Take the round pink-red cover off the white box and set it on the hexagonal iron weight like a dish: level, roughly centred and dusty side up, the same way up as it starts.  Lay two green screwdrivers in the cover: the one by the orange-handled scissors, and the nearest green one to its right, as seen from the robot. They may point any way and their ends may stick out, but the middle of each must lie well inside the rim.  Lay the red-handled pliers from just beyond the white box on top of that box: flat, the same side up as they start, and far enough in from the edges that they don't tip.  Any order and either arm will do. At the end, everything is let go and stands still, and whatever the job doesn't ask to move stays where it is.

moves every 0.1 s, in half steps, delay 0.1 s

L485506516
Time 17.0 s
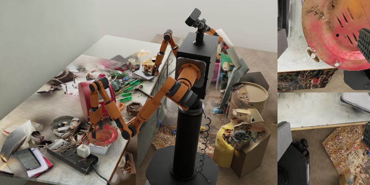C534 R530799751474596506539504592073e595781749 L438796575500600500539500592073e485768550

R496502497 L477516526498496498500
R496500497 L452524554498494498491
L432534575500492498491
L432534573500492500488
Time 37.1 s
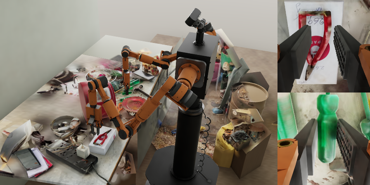C534 R476819718501600500472500596020e548761728 L435795577498600500405498532026e482766546

R509422471500490502490
R517442448499480504490
R529470416499468504490
R540494391498460502490e513526441
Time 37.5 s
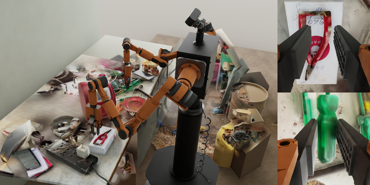C534 R478803710498600500462500593020e545758725 L435795577498600500405498532026e482766546

R542500380497456504490e516528434
R542502378497456504490
R537502397498462502490
R532502414500468502490
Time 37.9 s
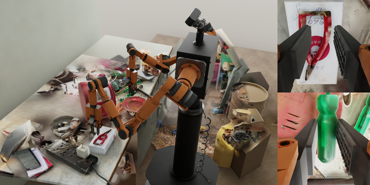C534 R487803685496600497435500576020e548763714 L435795577498600500405498532026e482766546

R517512448500482502490
R508522477500494500490
R505514493
R502504498e501502508
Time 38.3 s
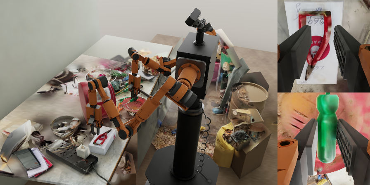C534 R491805675497600496426500567020e549765709 L435795577498600500405498532026e482766546

hold
hold
hold
hold
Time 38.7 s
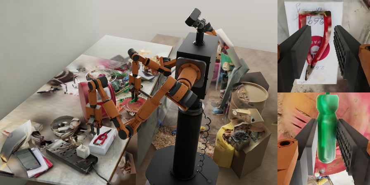C534 R492806675497600497426500567020e550766709 L435795577498600500405498532026e482766546

R498514498
R498528498
R500530500
R502528500
R500514502498500500514
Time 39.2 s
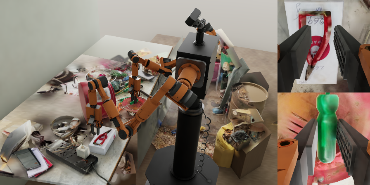C534 R491810675496600496426500567020e551767710 L435795577498600500405498532026e482766546

R500502500498500500510e500500510
R500500500500500500509
hold
hold
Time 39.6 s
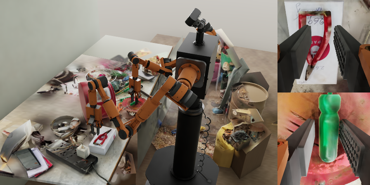C534 R491812675497600496426501567027e552767711 L435795577498600500405498532026e482766546

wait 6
R500480500
R500462500
R496462511500506500500
R490468521500510500500
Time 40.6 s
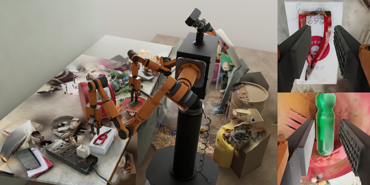C534 R491808676497600496427500568027e550766711 L435795577498600500405498532026e482766546

R477484549502524498506
R464496575503538496506
R460504588503546494509
R457506594503550494506
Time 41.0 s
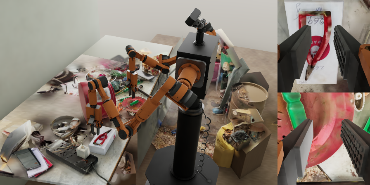C534 R486805687499600498443501582032e547762715 L435795577498600500405498532026e482766546

R464520577502534498505
R474536554502516498500
R484538534500506498500
R490534521
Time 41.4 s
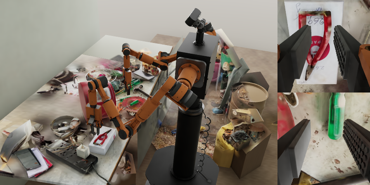C534 R478809702500600500462500593036e545760720 L435795577498600500405498532026e482766546

R496520509
R502504502
R502500500
hold
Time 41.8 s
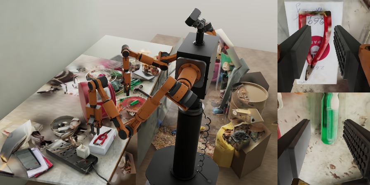C534 R477813704500600500463500593036e546760721 L435795577498600500405498532026e482766546

hold
R490516500500502500500
R482530499
R488530500500502500500
R492528501
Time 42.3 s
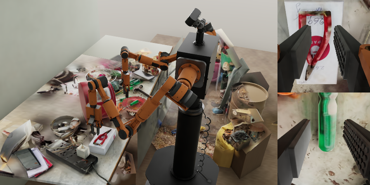C534 R475817704500600499464501593036e546760721 L435795577498600500405498532026e482766546

R496526501
R500524500
R500522500
R500520500
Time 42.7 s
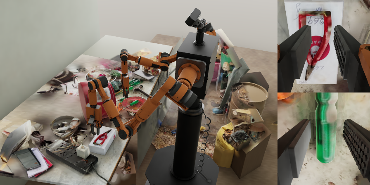C534 R474822704500600499464500593036e546761720 L435795577498600500405498532026e482766546

R500512500
hold
hold
hold
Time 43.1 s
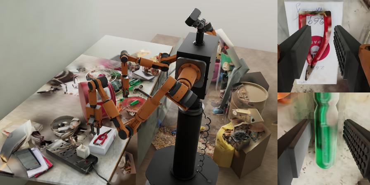C534 R474824704500600499464500593036e547762720 L435795577498600500405498532026e482766546

R500500500502500500464
R500500500500500500464
R500500498500500500476
R500500500500500500478
